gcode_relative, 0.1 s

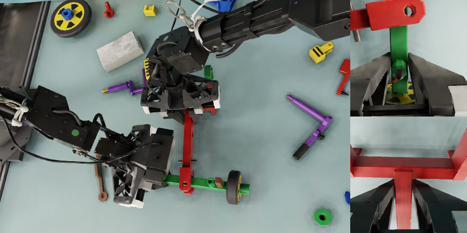R 10 -19 31, -17 0 -98, 8 -100 -2, 15. L -120 24 38, -9 -34 -94, -99 7 7, 15. Camera -244 -205 707, 34 29 -89, 10 -96 -27

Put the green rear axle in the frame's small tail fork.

T1 G91 G1 X0.5 Y0.0 Z0.0 A0.0 B0.0 C0.0 S12.5
T2 G91 G1 X-3.0 Y0.7 Z-0.6 A0.0 B0.0 C0.0 S0.0
